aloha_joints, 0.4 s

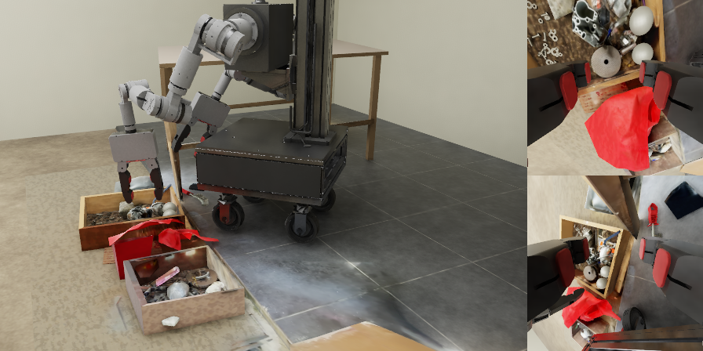R joints 96 -110 38 96 -18 -86 -92, 466 -51 260, 42 26 -87, -53 -70 -47, 106. L joints -115 -84 135 -77 -28 92 26, 487 293 163, -8 -7 -99, -94 -32 10, 106. Torso joints 131. Base. Camera -612 1913 949, 31 -89 -34, -94 -33 0
[-2.013, -1.463, 2.359, -1.352, -0.485, 1.611, 0.462, 1.00, 1.668, -1.912, 0.665, 1.668, -0.307, -1.496, -1.599, 1.00, 0.131, 0.000, 0.000, 0.000]

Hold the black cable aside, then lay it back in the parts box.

[-2.067, -1.688, 2.589, -1.066, -0.348, 1.408, 0.813, 1.00, 1.668, -1.912, 0.665, 1.668, -0.307, -1.496, -1.599, 1.00, 0.131, 0.000, 0.000, -0.001]
